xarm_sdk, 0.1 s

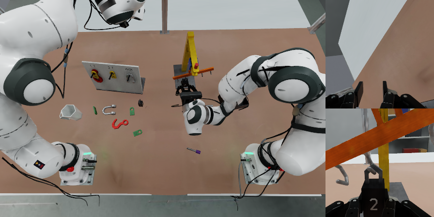R 445 -117 91, 99 7 -13, 7 -100 -3, 35. L 704 284 347, 51 50 -70, -51 -49 -71, 38. Camera -53 19 935, 36 1 -93, -1 -100 -1
right.set_servo_cartesian([445.2, -116.6, 90.7, -165.6, -82.1, -10.5])
right.set_gripper_position(336)
left.set_servo_cartesian([704.4, 283.9, 347.2, -134.6, 0.4, -45.7])
left.set_gripper_position(361)

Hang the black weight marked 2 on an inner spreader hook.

right.set_servo_cartesian([438.3, -124.6, 91.8, -180.0, -82.7, 3.8])
right.set_gripper_position(2)
left.set_servo_cartesian([704.2, 284.0, 347.1, -134.6, 0.4, -45.7])
left.set_gripper_position(360)
